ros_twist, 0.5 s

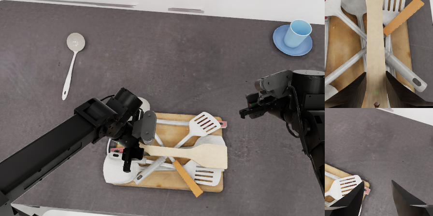R 394 -219 225, 63 30 -71, 43 -90 -1, 41. L 259 54 103, -3 -47 -88, -100 3 2, 29. Camera 35 1 854, 43 2 -90, 9 -100 2

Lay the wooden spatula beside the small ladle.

right_twist: {linear: {x: 0.000, y: 0.000, z: 0.000}, angular: {x: 0.00, y: 0.00, z: 0.00}}
right_gripper: {position: 0.039}
left_twist: {linear: {x: 0.001, y: -0.001, z: 0.073}, angular: {x: 0.00, y: 0.01, z: 0.00}}
left_gripper: {position: 0.000}
